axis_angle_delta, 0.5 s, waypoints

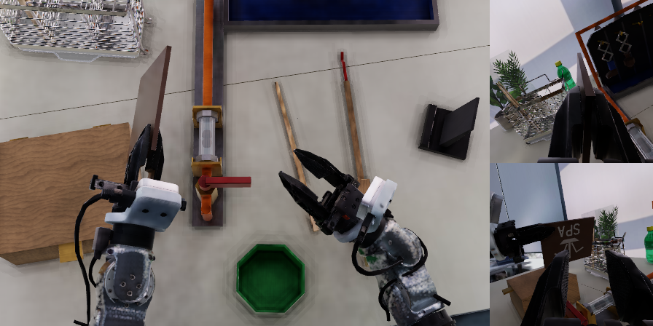R 310 -88 176, 64 65 41, 75 -64 -16, 32. L 361 70 217, 94 -30 12, -23 -88 -42, 6. Camera 72 8 930, 32 -5 -95, -16 -99 0

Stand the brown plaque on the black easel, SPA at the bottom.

right position: 2.8 1.8 2.5; rotation: 0.90 0.10 0.42 20.1; gripper: 3.2
left position: 2.2 -0.5 3.4; rotation: -0.85 -0.06 -0.52 36.0; gripper: 0.0
